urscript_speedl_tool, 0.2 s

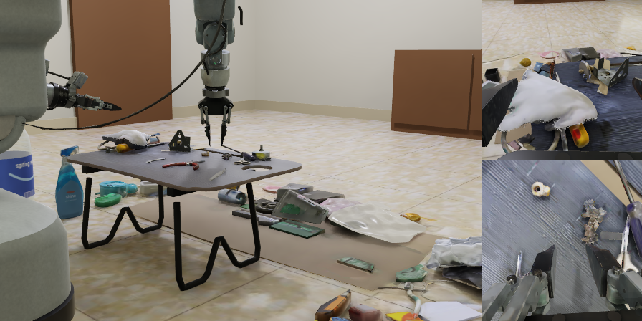R -67 244 1503, -1 99 16, 100 0 5, 31. L -369 163 1620, 75 24 62, 64 0 -77, 101. Camera 295, 0 19 98, 100 0 0

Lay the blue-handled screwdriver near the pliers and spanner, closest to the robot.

speedl(in_tool([0.070, 0.116, 0.014, 0.09, -0.08, -0.53]), a=5) # right
rq_move(178) # right
speedl(in_tool([0.000, 0.000, 0.000, 0.00, 0.00, 0.00]), a=5) # left
rq_move(0) # left
